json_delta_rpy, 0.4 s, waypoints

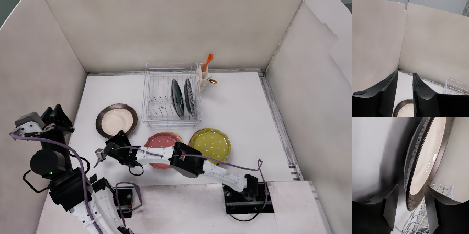R 305 279 30, 76 43 -49, 42 25 87, 40. L 179 370 468, 90 33 30, 28 -94 18, 23. Camera -163 12 968, 52 -1 -86, -3 -100 -1

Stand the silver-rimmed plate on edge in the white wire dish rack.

{"right": {"position": {"x": -0.1, "y": 0.1, "z": 4.2}, "rotation": {"roll": 0.4, "pitch": -0.1, "yaw": -0.7}, "grip": 0.00}, "left": {"position": {"x": 0.0, "y": 0.1, "z": 0.0}, "rotation": {"roll": 0.1, "pitch": 0.0, "yaw": 0.0}, "grip": 0.24}}
